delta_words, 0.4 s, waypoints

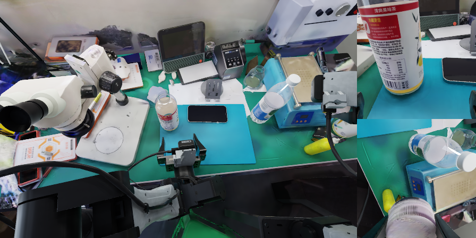R 319 306 168, 1 95 32, 9 -32 94, 40. L -1 535 172, -14 15 98, 99 3 13, 98. Camera 596, -1 91 42, 100 1 0

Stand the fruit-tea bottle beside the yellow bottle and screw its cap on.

R right 25 up 11 near 13 tipaway 3 ccw 1 tipright 1 close 10 L left 17 up 9 away 8 tipaway 3 ccw 5 open 1
